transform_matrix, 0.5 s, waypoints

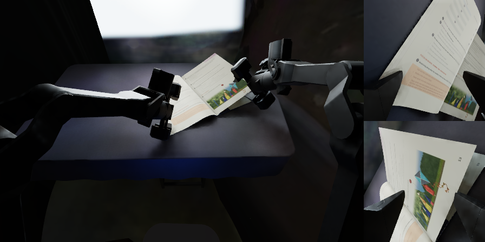R 570 -255 81, 69 28 -67, -38 -64 -66, 66. L 484 5 44, 66 -24 -71, 67 -25 70, 86. Camera 30 -33 489, 68 1 -74, -1 -100 -2
right matrix: 0.619 -0.383 0.686 0.570 -0.711 -0.644 0.282 -0.255 0.334 -0.662 -0.671 0.081; gripper: 0.066
left matrix: 0.350 0.669 0.656 0.484 0.937 -0.252 -0.243 0.005 0.003 0.699 -0.715 0.044; gripper: 0.086

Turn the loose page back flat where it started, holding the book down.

right matrix: 0.569 -0.489 0.661 0.579 -0.789 -0.551 0.271 -0.265 0.232 -0.676 -0.700 0.059; gripper: 0.070
left matrix: 0.348 0.678 0.648 0.483 0.937 -0.254 -0.238 0.005 0.004 0.690 -0.724 0.040
